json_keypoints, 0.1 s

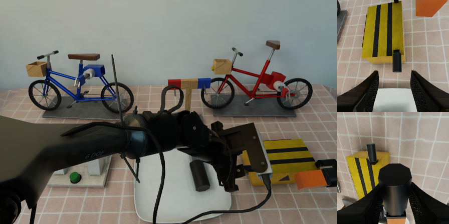R 224 -331 136, 27 12 -95, -96 -6 -28, 36. L 274 -135 109, 21 -64 -74, -97 -7 -22, 44. Camera 15 16 541, 70 1 -72, 0 -100 -2
{"right": {"points": [191.6, -345.9, 250.8, 250.9, -329.5, 144.0, 197.4, -332.7, 128.4]}, "left": {"points": [249.1, -57.7, 197.2, 242.8, -136.9, 101.8, 305.5, -132.6, 115.7]}}

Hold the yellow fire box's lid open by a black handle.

{"right": {"points": [191.6, -345.9, 250.8, 233.7, -330.6, 139.0, 214.6, -331.7, 133.4]}, "left": {"points": [250.8, -71.7, 182.0, 244.1, -150.4, 86.2, 306.3, -146.1, 99.6]}}
